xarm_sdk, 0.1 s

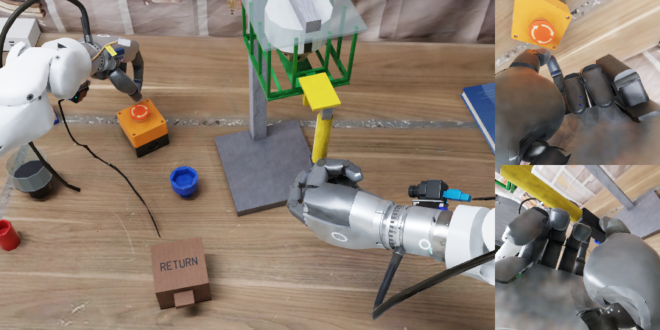R 470 -58 251, 95 23 -21, 23 -97 -4, 19, tips -45 -145 237, -45 -176 237, -11 -127 172, 11 -127 167, 23 -134 139. L 733 258 124, 0 0 -100, 97 23 0, 0, tips -61 160 214, -64 166 216, -32 148 128, -13 150 125, 2 166 111. Camera -5 -6 892, 60 6 -80, 7 -100 -2
right.set_servo_cartesian([470.0, -58.3, 250.8, -168.1, -77.6, 1.6])
right.set_gripper_position(169)
right.move_thumb(-44.9, -145.2, 236.8)
right.move_index(-45.5, -175.6, 237.3)
right.move_middle(-10.8, -127.4, 172.5)
right.move_ring(10.7, -126.6, 166.7)
right.move_little(22.8, -134.1, 139.5)
left.set_servo_cartesian([733.2, 257.9, 124.0, -179.9, 0.3, 103.0])
left.set_gripper_position(0)
left.move_thumb(-60.7, 160.0, 213.9)
left.move_index(-64.0, 166.4, 215.7)
left.move_middle(-32.2, 148.4, 127.6)
left.move_ring(-12.8, 150.4, 125.1)
left.move_little(1.9, 165.9, 111.4)

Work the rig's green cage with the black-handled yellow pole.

right.set_servo_cartesian([469.4, -57.0, 252.5, -168.2, -77.8, 1.9])
right.set_gripper_position(0)
right.move_thumb(-45.2, -144.7, 237.0)
right.move_index(-45.5, -175.5, 237.3)
left.set_servo_cartesian([733.0, 257.9, 123.8, -179.9, 0.3, 103.1])
left.move_thumb(-61.0, 159.7, 214.1)
left.move_index(-63.8, 166.1, 215.6)
